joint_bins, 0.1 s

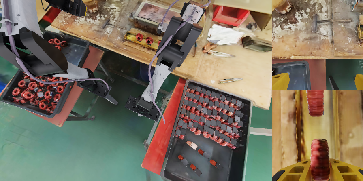R joints -5 124 103 -73 -27 -96, 411 -128 78, -1 46 -89, 100 1 -1, 18. L joints 37 75 84 -71 21 32, 269 300 265, 56 -1 -83, -1 -100 1, 80. Camera -77 -168 654, 23 12 -96, 41 -91 -1

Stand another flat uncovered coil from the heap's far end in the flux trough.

128 128 128 128 128 128 0 128 128 128 128 128 128 218
